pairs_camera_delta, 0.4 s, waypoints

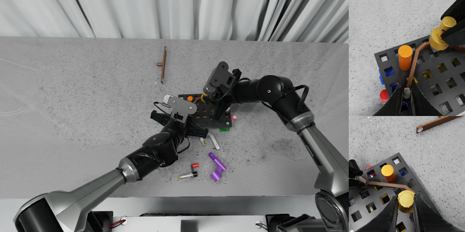R 104 -63 690, -57 -2 82, 46 -83 30, 14. L 34 -9 704, 29 -43 85, 93 33 -15, 8. Camera 740, 0 -37 -93

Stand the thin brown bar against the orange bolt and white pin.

R: position x=+1 y=+4 z=+8 rotation rx=-1.6 ry=-0.3 rz=-0.1 grip=-14 | L: position x=+0 y=+0 z=+0 grip=-8
